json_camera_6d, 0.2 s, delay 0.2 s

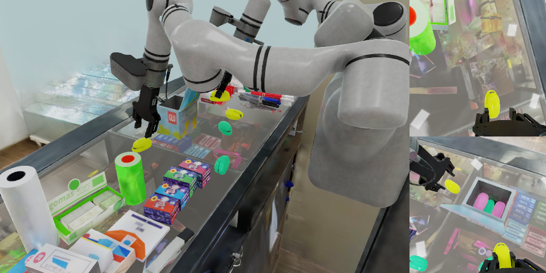R 41 -129 887, -37 81 45, 6 -47 88, 22. L -164 -22 812, -25 77 59, -69 -57 44, 41. Camera 463, 0 -86 -51
{"right": {"position": [0.041, -0.129, 0.887], "rotation": [-0.927, -0.353, -0.123, 0.060, -0.467, 0.882], "gripper": 0.022}, "left": {"position": [-0.164, -0.022, 0.812], "rotation": [-0.674, 0.297, -0.676, -0.694, -0.568, 0.442], "gripper": 0.041}}

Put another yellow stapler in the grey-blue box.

{"right": {"position": [0.019, -0.164, 0.933], "rotation": [-0.898, -0.438, 0.044, 0.272, -0.473, 0.838], "gripper": 0.011}, "left": {"position": [-0.164, -0.022, 0.812], "rotation": [-0.675, 0.296, -0.676, -0.693, -0.569, 0.443], "gripper": 0.042}}
